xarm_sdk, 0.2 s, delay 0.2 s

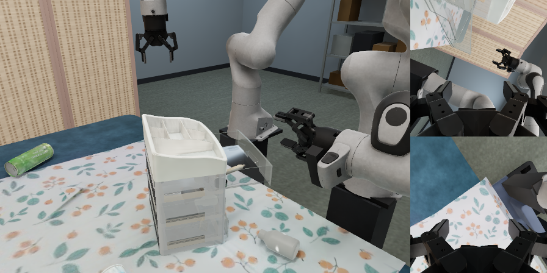R 271 -441 306, -1 2 -100, -82 57 2, 85. L 282 125 225, -6 -100 -6, 38 -8 92, 74. Camera 876 536 527, -59 -69 -42, -76 65 0
right.set_servo_cartesian([270.5, -440.6, 306.3, 178.8, 0.5, -124.9])
right.set_gripper_position(849)
left.set_servo_cartesian([281.6, 125.0, 225.0, 93.7, 22.6, -1.9])
left.set_gripper_position(739)

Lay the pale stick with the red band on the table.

left.set_servo_cartesian([293.5, 129.9, 236.5, 106.6, -9.1, -15.2])
left.set_gripper_position(592)
